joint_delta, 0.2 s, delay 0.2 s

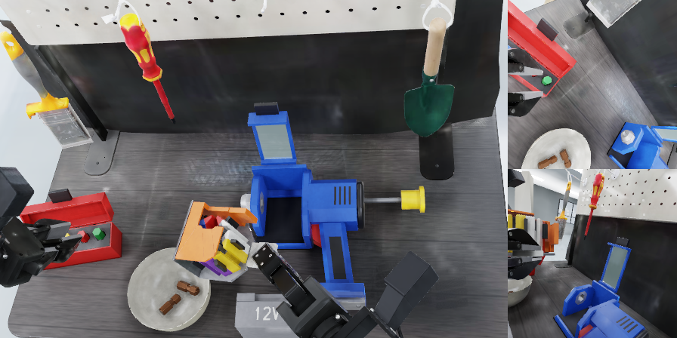R joints -22 -44 77 -96 -122 -20 16, 429 -48 165, 72 67 -17, 1 -27 -96, 7. L joints -9 49 -32 -104 29 46 -9, 466 263 123, 55 -28 -79, -60 -78 -14, 21. Camera 154 -200 856, 49 23 -84, 12 -97 -19

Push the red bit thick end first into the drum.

R500500500500500500500493 L346512366574401495299501
